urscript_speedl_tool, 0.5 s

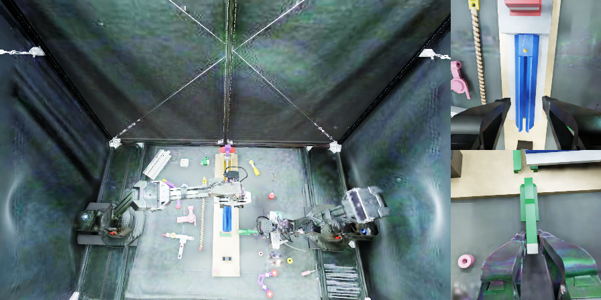R 171 1169 178, -71 70 1, 2 0 100, 11. L 39 1091 275, -9 100 2, 100 9 2, 40. Camera 1216, 2 89 45, 100 -2 0

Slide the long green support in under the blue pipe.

speedl(in_tool([0.008, -0.002, 0.016, 0.02, 0.00, -0.01]), a=5) # right
rq_move(255) # right
speedl(in_tool([0.000, 0.000, 0.000, 0.00, 0.00, 0.00]), a=5) # left
rq_move(86) # left
